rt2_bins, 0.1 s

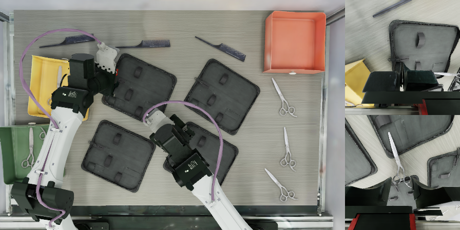R 363 -26 49, 36 25 -90, 70 -71 8, 56. L 536 180 21, 38 -37 -85, -39 -89 21, 0. Camera 450 -5 844, -3 -2 -100, 1 -100 2

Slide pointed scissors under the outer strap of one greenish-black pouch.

0 130 131 127 128 128 128 117 128 128 128 128 128 128 255
